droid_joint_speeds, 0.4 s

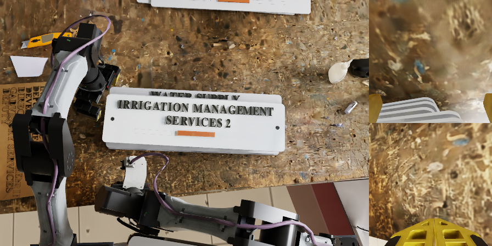R joints 75 126 87 -21 16 77, 173 183 21, 38 40 -83, -1 -90 -44, 0. L joints -8 134 110 -72 7 -75, 419 232 26, -12 -11 -99, 92 -39 -7, 94. Camera 55 23 1060, 27 -1 -96, -3 -100 0

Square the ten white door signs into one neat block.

[0.00, 0.00, 0.00, 0.00, 0.00, 0.00, 1.00, 0.00, 0.00, 0.00, 0.00, 0.00, 0.00, 0.00]
